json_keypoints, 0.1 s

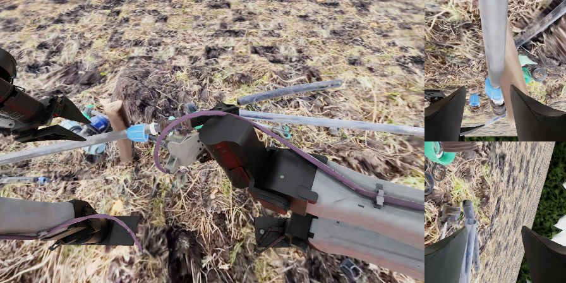R 247 -66 462, 83 38 -41, 40 11 91, 64. L 229 299 432, 1 -21 -98, 99 13 -2, 52. Camera -13 -53 818, 48 1 -88, 1 -100 -1
{"right": {"points": [147.7, -111.7, 511.2, 230.8, -70.8, 424.2, 264.1, -61.7, 500.6]}, "left": {"points": [228.0, 324.7, 549.0, 265.1, 303.7, 431.1, 193.6, 294.7, 432.3]}}

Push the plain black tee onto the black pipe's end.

{"right": {"points": [149.3, -125.2, 512.1, 231.8, -86.0, 423.6, 265.1, -74.3, 499.9]}, "left": {"points": [231.7, 331.2, 554.4, 269.7, 311.5, 436.7, 198.9, 301.2, 437.4]}}
